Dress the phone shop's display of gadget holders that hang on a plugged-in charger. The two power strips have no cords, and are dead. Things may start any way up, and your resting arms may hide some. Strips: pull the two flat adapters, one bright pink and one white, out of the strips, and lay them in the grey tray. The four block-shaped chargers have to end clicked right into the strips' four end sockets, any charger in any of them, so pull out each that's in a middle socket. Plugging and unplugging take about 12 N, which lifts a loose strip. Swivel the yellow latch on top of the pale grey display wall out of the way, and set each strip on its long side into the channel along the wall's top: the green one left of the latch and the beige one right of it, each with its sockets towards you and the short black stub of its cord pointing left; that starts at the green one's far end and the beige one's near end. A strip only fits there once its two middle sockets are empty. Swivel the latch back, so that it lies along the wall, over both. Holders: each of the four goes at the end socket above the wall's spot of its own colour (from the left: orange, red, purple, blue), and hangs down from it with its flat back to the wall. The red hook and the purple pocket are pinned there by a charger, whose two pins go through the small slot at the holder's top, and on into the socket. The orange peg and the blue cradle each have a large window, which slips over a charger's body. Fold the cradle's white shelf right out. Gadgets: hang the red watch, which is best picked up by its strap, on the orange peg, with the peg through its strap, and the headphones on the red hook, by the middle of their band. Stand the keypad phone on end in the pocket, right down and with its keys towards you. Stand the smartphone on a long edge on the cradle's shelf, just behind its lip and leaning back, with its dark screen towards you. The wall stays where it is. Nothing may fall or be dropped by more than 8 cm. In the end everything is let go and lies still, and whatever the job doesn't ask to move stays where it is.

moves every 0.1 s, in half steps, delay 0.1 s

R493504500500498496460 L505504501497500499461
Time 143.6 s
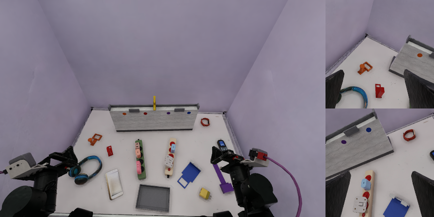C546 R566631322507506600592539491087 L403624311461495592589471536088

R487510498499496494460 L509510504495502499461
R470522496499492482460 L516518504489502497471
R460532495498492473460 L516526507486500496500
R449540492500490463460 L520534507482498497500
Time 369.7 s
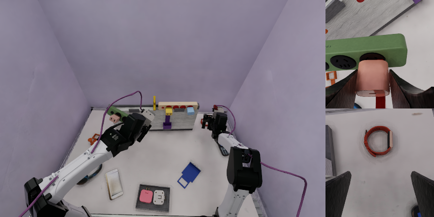C546 R586688403512547588599498488086 L470650359514556582584538461043

R531566574476504507500 L468354576576456460490
R523562544478504506500 L469368562566462466490
R516564539478504506500 L468368560566462466490
R512562544479504508500 L466364561565462465490
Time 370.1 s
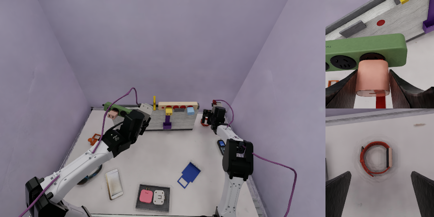C546 R589693415512551585599498487086 L470642366508539592591535477043

R509558555482506508500 L469370571565462465490
R508562551482506506500 L472380579562464467490
R506568527480506505500 L480404593553470472490
R501564518481506504500 L489420601544476477490
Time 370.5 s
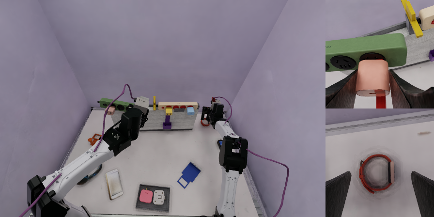C546 R590697425512554583599500486086 L468634373500523597595529493043

R499556510484504505500 L496424597539482480490
R498550504488502503500 L497424587538486482490
R499542498488502503500 L497430566537488483490
R501536497489502502500 L496440553535490484490
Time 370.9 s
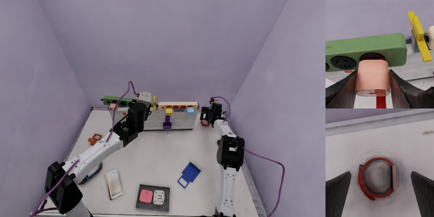C546 R590701427512557581599500485086 L470637385495520598596527499043

R502532499492502502500 L495450540533492485490
R502530499492502502500 L496456533533492485490
R501530497492502502500 L492448526533494485490
R501530497492502502500 L491458524531494486490
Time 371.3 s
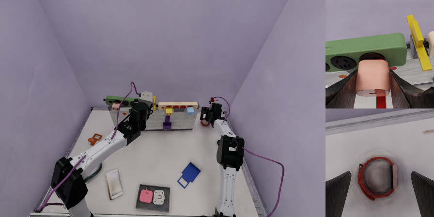C546 R590701427512558581599501484086 L471639389495517598597526501043

R501528497492502502500 L490470522529492490490
R501522497 L491476521527492491490
R501508497 L490472522526492492490
L489470520526492492490
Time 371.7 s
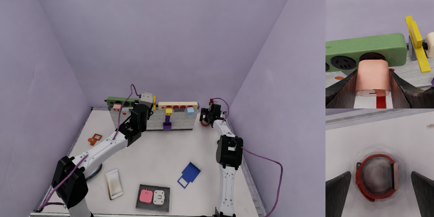C546 R590706426512561578599501484086 L472641390495516599597524501043

R501492502 L488466519526492492490
R501490502 L489466518527492491490
R501490502 L489466518526492492490
R501490502 L489466518526492492490
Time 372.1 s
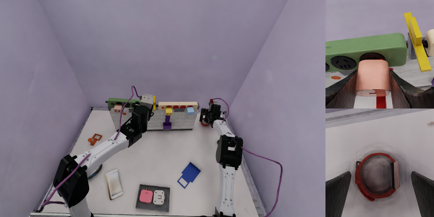C546 R590706426512562578599501483086 L472644391495515599597524501043

R501490502 L488466516524492493490
R501492502 L486460515526492492490
R501492502 L486456515526492492490
R501492502 L487454514526492492490
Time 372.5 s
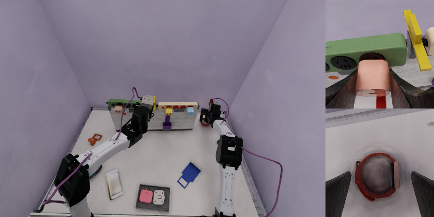C546 R590706426512562578599501483086 L472646391495515599597524501043

R501492502 L485454513526492492490
R501492502 L485454513524492493490
R501492502 L485454513524492493490
R501492502 L486454512524492493490
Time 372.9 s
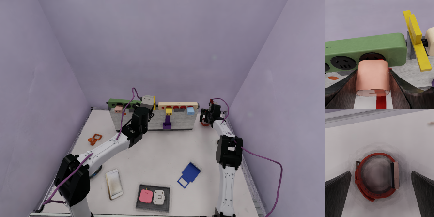C546 R590706426512562578599501483086 L472646391495515599597525501043

R501492502 L489452513523494491490
R501492502 L493456511522496490490
R501492502 L499460510519498489490
R501492502 L504466507515500489490
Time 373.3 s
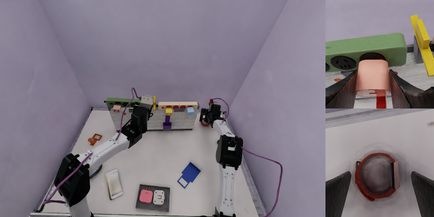C546 R590706426512562578599501483086 L470644392492510599597525506043

R501492502 L506474503511502491490
R501492502 L508482502508502493490
R501492502 L507488500504502495490
R501494502 L507494500
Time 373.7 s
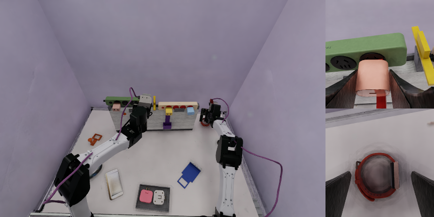C546 R590706426512562578599501483086 L470640393491505599597522508043

R501494502 L506500499
R501494502 L506500499
R501494502 L506500499
R501494502 L504500500
R500494500 L504500500
R500496500 L504500500
R500496500 L504500500
R500496500
R500496500
hold
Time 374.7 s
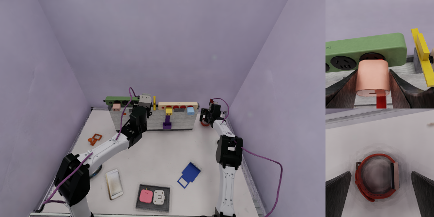C546 R590706426512561578599501483086 L470640393491504600598521508043

hold
hold
hold
L500496500
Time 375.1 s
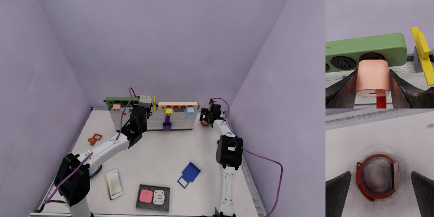C546 R590705427512561578599501483086 L470641393491505599597521508043

L500494500
L500494500
L502494499
L504494500
L506494499500502500490
L504496500
L504500500497500502490
L506504499
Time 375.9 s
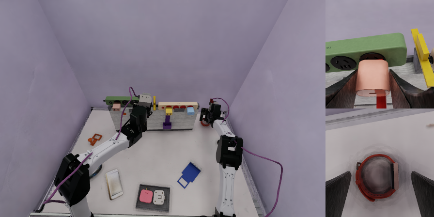C546 R590705427512561578599501483086 L470640393491505599597521508043

L508504498
L507506496497500502490
L509506495
L508504498498500504490
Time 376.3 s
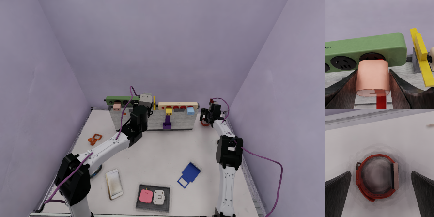C546 R590705427512561578599501483086 L471640393491506599597522507043

L506508499498500504490
L505514501496500505490
L503514501
L504518502496500505490
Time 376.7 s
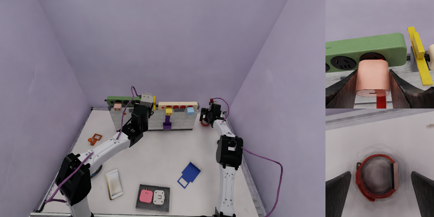C546 R590705427512561578599501483086 L472640393492507599597523506043

L505518501
L505520501498500504490
L504518502
L504518502498500504490
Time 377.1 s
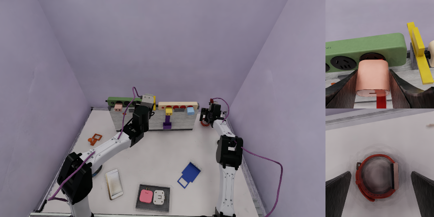C546 R590705427512561578599501483086 L472643394492509599597524506043

L505520501498500504490
L506522503496500505490
L505520501
L505520501
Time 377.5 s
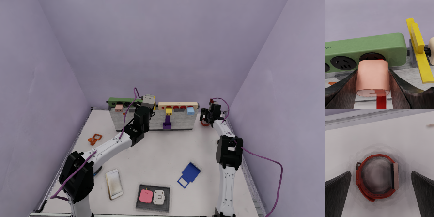C546 R590705427512561578599501483086 L473645394492510599597525506043

L504518502498500504490
L504518502
L504516502498500504490
L505518501
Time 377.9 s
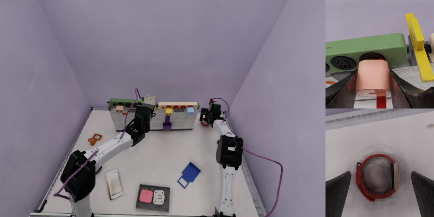C546 R590705427512561578599501483086 L473648395491512599596526505043

L505518501498500504490
L505516501
L505518501498500504490
L505520501496500505490
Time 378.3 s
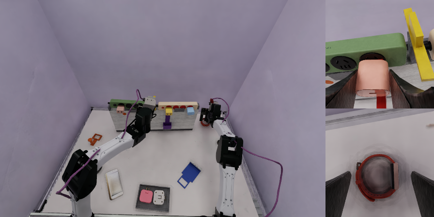C546 R590705427512561578599501483086 L473650396491513599596527505043

L505522501
L505524501496500505490
L504528500496500505490
L503526501496500505490
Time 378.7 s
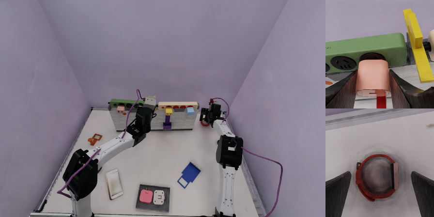C546 R590705427512561578599501483086 L474650396491513599596527505043

L504524502496500505490
L504522502496500505490
L502522503496500505490
L502522503496500505490
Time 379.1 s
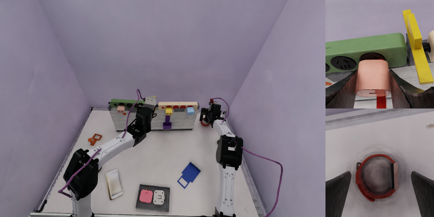C546 R590705427512561578599501483086 L474650396491512599596527505043

L502522503
L501522506
L501522506499500505490
L500522504
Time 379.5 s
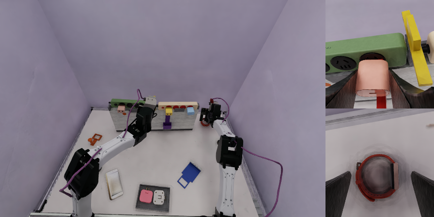C546 R590705427512561578599501483086 L474650397491512599596527505043

L500520504
L500514504
L500512507
L501512506
L501512506
L502512503
L502512503
L502512503
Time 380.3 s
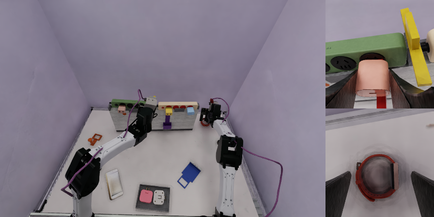C546 R590705427512561578599501483086 L475651397491513599596528505043

L502512503
L500512504
L502512503
L502512503
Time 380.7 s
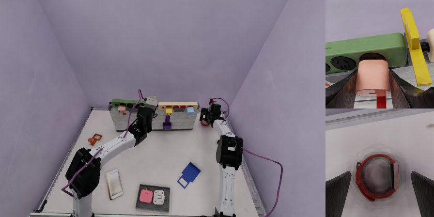C546 R590705427512561578599501484086 L475651397491512599596528505043

R494512501499496498500 L502512503
R489520502497492499500 L502512503
R488522503497494499500 L502512503
R489528502497494499500 L502512503
R491536501496494500500 L502512503
R491542501496494500500 L502512503
R491546501495494499500 L502512503
R491552501495496499500 L502510503
R491556501493496500500 L502512503
R491562501493496500500 L502512503
R491562501493496500500 L502512503
R491560501493496500500 L502512503
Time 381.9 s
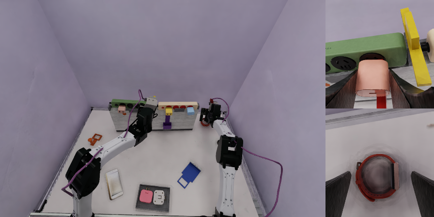C546 R590706426512561578599501484086 L475651397491512599596528505043

R491554501496496500500 L502512503
R492548502496496500500 L502512503
R492548502496496500500 L502512503
R491548501495496499500 L502510503
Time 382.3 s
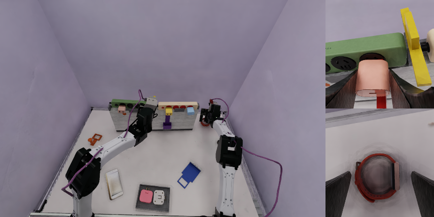C546 R590707427512561578599501484086 L475651397491512599596528505043

R491546501495496499500 L502512503
R491532501 L502512503
R492510502 L502512503
R493494504 L502512503
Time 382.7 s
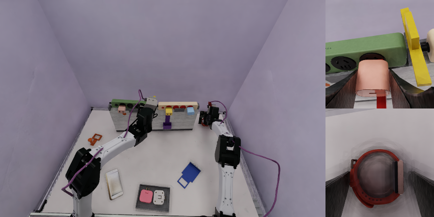C546 R589714426512564576599500485086 L475651397491512599596528505043

R498488504 L502510503
R499490503 L502512503
R502492499 L502510503
R502492499 L502512503
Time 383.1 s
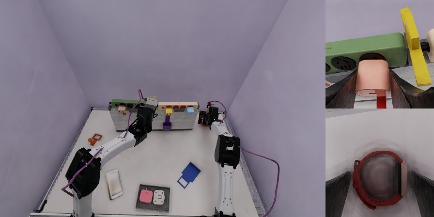C546 R588714427511563577599500486086 L475651397491512599596528505043

R502492499 L502512503
R502492499 L502512503
R502494499 L502512503
R502494499 L502512503
R502494499 L502512503
R502494499 L502510503
R502494499 L502512503
R502494499 L502510503
R502494499 L502510503
R502494499 L502512503
R500494500 L502510503
R500494500501500502475 L502512503
R502494499501500502475 L502512503
R502494499501500502481 L502510503
R502494499 L502512503
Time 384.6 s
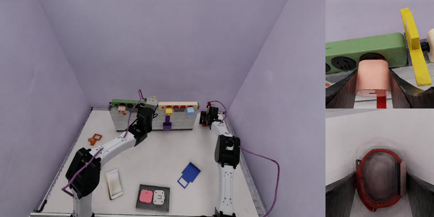C546 R588714427511563577599500486066 L475651397491512599596528505043

R502494499 L502512503
R502496499 L502510503
R502496499500502500506 L502510503
R502496499 L502512503
R502496499 L502512503
R502496499 L502512503
R502496499 L502512503
L502512503
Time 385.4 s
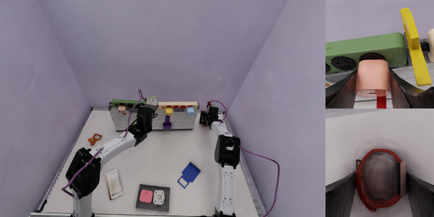C546 R588713427510563577599500487066 L475651397491512599596528505043

L502512503
R501504497 L502512503
R501504497 L502510503
R502504499 L502512503
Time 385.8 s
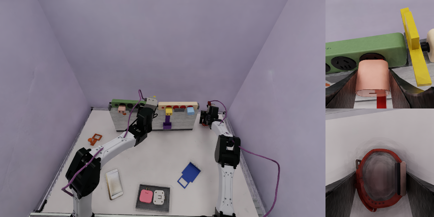C546 R588713427510563577599500487066 L475651397491512599596528505043

L502512503
L502510503
L502510503
L502512499499502498490
L502514496
L504516495500502496490
L506518494499502491490
L509520495500502488490
L510522497501502486490
L510524497499502487490
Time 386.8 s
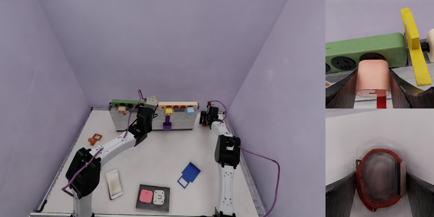C546 R588713426510564577599500486066 L475651397491512599596527506043

L507528496498502489490
L505536497497502490490
L504546495495504491490
L503552494492504491490
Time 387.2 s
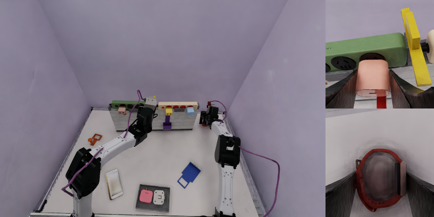C546 R588713426510564577599500486066 L475652397490512599597525506043

L502558492490504490490
L504564491488504491490
L503570489486506492490
L502572487485506495490
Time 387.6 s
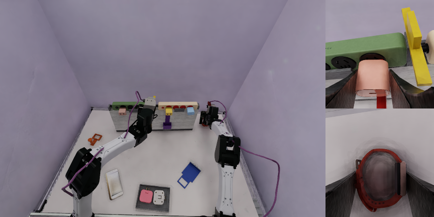C546 R588713426510564577599500486066 L475653397490512599598520507043

L502572487484506496490
L500564488485508497490
L499558491485508497490
R499504498 L499536494492508493490
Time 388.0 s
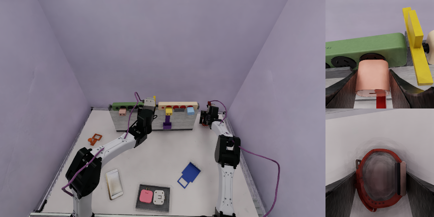C546 R588713427510563577599500486066 L475653397490511599598518508043

R499504498 L501514497498508489490
R499504498 L501516497498508489490
R499504498 L501516497497508490490
R500504500 L501516497497508490490
L501516497497508490490
R502504499 L501516497497508490490
R502504499 L501516497497508490490
L501516497497508490490
L501516497497508490490
L501516497497508490490
L501516497497508490490
L501516497497508490490
R499504498 L501516497497508490490
L501516497497508490490
L501516497497508490490
L501516497497508490490
L501516497497508490490
L501516497497508490490
L501516497497508490490
L501516497497508490490
L501516497497508490490
L501516497497508490490
L501516497497508490490
L501516497497508490490
L501516497497508490490
L501516497497508490490
L501516497497508490490
L501516497497508490490
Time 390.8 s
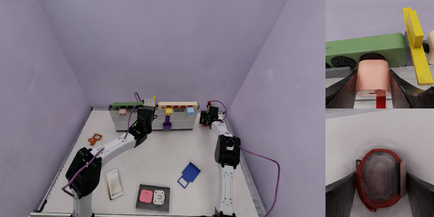C546 R588713426510563577599500486066 L475653397490511599598518508043

L501516497497508490490
L501516497497508490490
R500490500 L492524493494504494522
R500480500502498499500 L482530492491500496522
R500468484504494500500 L482530492491500496521
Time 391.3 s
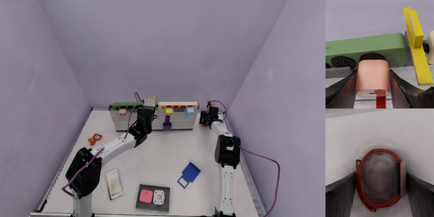C546 R588713426510563577599500486066 L475653397491510599598517508052

R498454469504490500500 L481536490490498499500
R488446443506480499500 L483538487488498500500
R476438431506474499500 L484540484487500501500
R478440446510474497500 L484542484487500501500
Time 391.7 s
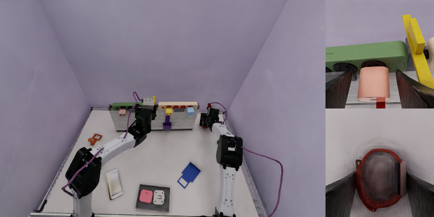C546 R587713419508565575599501489066 L475652398491508599599515508064

R470440455512472497500 L485544481485500502500
R457450458514470496500 L485544481485498502500
R447464445510468497500 L485544481485498502500
R436468442510468497500 L484544479485498502500
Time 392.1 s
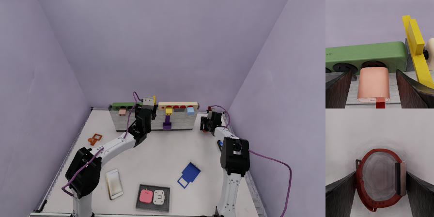C546 R584710408501565576600501498066 L475651398491508599599515508064

R431464448511468498500 L484544479485498502500
R418462450512468497500 L484540479486498504500
R430462471512472497500 L488526484489500502500
R428464472511472498500 L491512484494500501500
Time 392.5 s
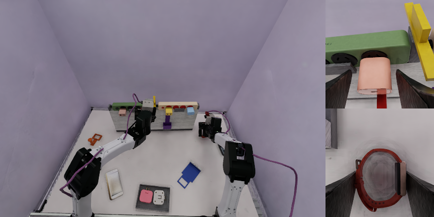C546 R577709397493565576600501508066 L474656396491512599599515507064

R429468469511474498500 L494506485
R421476451508472498500 L496506481
R432476463506476499500 L498506485
R427474466509474499500 L500504477
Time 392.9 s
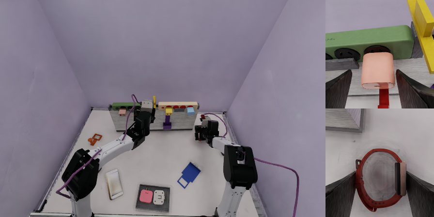C546 R568708390487564575599501516066 L473656395491513599599515507064

R427474466509474499500 L504502470
R420480449506472499500 L503502461
R430480462504476500500 L504500467
R428478463507476500500 L505500465
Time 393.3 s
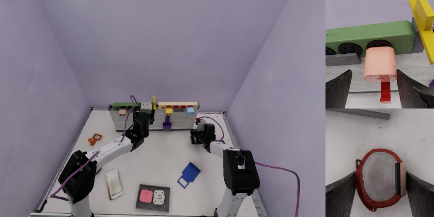C546 R559708383481564574597500525066 L473655392492513599599515506064

R429480460507476500500 L502502467
R420486445504474500500 L500506461495496503500
R430484459504478500500 L500504468497496502500
R430482462507478500500 L498504473497496502500
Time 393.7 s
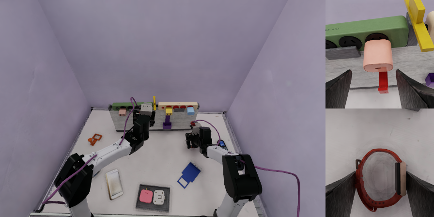C546 R550707376475564573594500533066 L474654388493513599599515505064

R430482459505478501500 L496508477498494504500
R422488446504476500500 L494512478496494505500
R434488457503480501500 L495512480496496505500
R433486460504482500500 L498510485496496505500
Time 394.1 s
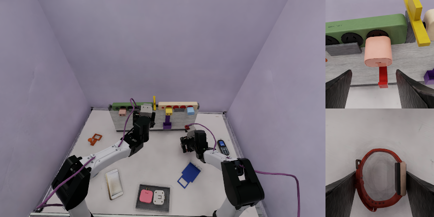C546 R540706368468563571591500541066 L474654385492513599599514506064

R435488459503484501500 L496508489498496504500
R424492449503482501500 L497510490496496505500
R437492458503484501500 L497510490496496505500
R438490460503486501500 L497510490496496505500
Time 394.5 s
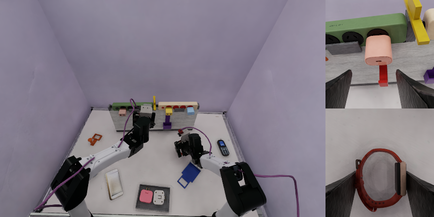C546 R531706361461563568587500550066 L474654384492513599599514506064

R437490463503488501500 L498510492
R425492453501486502500 L497508495
R437492463501488502500 L496506498
R437492463501488502500 L497502499
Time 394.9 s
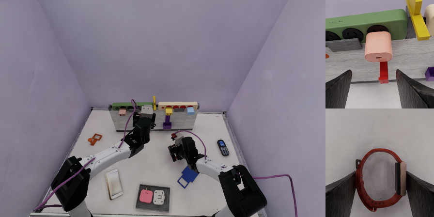C546 R521705355456562565583500556066 L474655383490514599598516507064

R437492463501490502500
R423494454500488500500
R437494463501490502500
R437494467501492502500
